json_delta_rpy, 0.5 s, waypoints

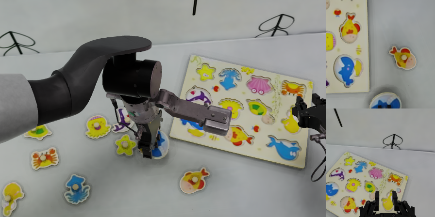R 462 -256 158, 80 14 -58, 18 -98 1, 25. L 425 40 52, -4 -13 -99, -97 25 1, 11. Camera 115 21 847, 44 0 -90, 0 -100 0

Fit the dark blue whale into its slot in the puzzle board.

{"right": {"position": {"x": 0.0, "y": 0.1, "z": 0.0}, "grip": 0.33}, "left": {"position": {"x": 32.7, "y": -59.8, "z": -1.0}, "rotation": {"roll": -0.1, "pitch": -0.2, "yaw": 26.0}, "grip": 0.00}}
